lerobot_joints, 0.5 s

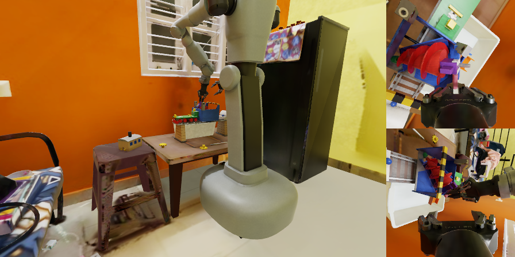R joints 16 47 -109 68 -53 28 47, 473 -151 379, 4 85 -52, -13 52 84, 79. L joints -12 -80 101 -86 71 -31 37, 463 -14 275, 33 -4 -94, 82 51 26, 11. Camera -814 885 450, 81 -53 -25, -54 -84 1
{"right_j1.pos": 15.8, "right_j2.pos": 47.3, "right_j3.pos": -109.4, "right_j4.pos": 68.2, "right_j5.pos": -53.0, "right_j6.pos": 28.0, "right_j7.pos": 47.3, "right_grip.pos": 77, "left_j1.pos": -12.0, "left_j2.pos": -79.8, "left_j3.pos": 101.1, "left_j4.pos": -86.1, "left_j5.pos": 70.9, "left_j6.pos": -30.8, "left_j7.pos": 37.4, "left_grip.pos": 11}

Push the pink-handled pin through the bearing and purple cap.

{"right_j1.pos": 15.8, "right_j2.pos": 47.3, "right_j3.pos": -109.4, "right_j4.pos": 68.2, "right_j5.pos": -53.0, "right_j6.pos": 28.0, "right_j7.pos": 47.3, "right_grip.pos": 78, "left_j1.pos": -12.2, "left_j2.pos": -78.9, "left_j3.pos": 101.4, "left_j4.pos": -87.5, "left_j5.pos": 71.1, "left_j6.pos": -30.4, "left_j7.pos": 37.8, "left_grip.pos": 0}
